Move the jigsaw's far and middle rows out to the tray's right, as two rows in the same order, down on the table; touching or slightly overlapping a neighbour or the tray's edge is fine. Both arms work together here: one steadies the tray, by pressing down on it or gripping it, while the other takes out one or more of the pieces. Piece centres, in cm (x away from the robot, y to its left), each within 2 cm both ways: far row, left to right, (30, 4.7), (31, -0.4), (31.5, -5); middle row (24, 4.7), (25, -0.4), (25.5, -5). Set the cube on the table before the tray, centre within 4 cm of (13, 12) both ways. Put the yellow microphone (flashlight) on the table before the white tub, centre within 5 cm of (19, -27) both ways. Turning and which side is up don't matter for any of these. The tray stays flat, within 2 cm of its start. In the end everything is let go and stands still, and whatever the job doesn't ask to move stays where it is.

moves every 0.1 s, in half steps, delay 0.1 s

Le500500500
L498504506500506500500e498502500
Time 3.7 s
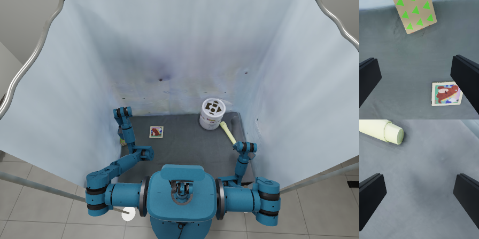C559 R607827372501596527570518431073e586815313 L401811401502600499505501600072e424788355

L501504512502516500500e494502500
L503504516504522500500e494502500
L503506520504526500500e494502500
L505508524504532500500e492500502
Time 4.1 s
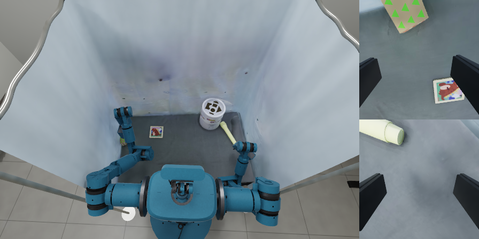C559 R607827372501596527570518431073e586815313 L402811404503600502521498598072e424788356

L509508528504538500500e490500502
L511510529504542500500e486502503
L512510531506546500500e486502503
L514512533506552500500e486500503
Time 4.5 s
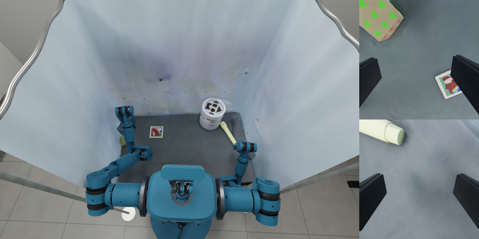C559 R607827372501596527570518431073e586815313 L405813411504600505552493585072e421788356

L518514535506554500500e486500505
L522514535506556500500e484500505
L524514535506560500500e482500505
L526516533508562498500e482502503
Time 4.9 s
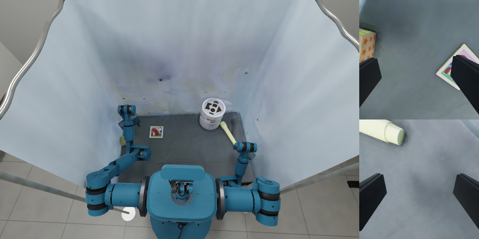C559 R607827372501596527570518431073e586815313 L410816418508599507584489553072e418788357

L528518531508562498500e482502503
L529520529508562498500e482502503
L533520528510564498500e482500503
L533522524510564498500e482500503
